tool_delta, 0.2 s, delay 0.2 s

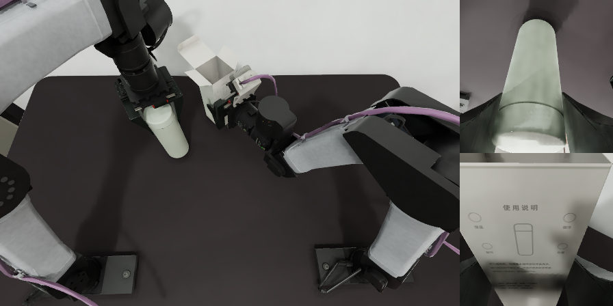R -17 465 354, -64 5 77, 77 0 64, 66. L -142 415 252, 0 100 -3, 88 1 48, 61. Camera 557, 2 92 39, 100 -2 0

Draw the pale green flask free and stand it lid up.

R493500501500508500494 L500500508500503500488
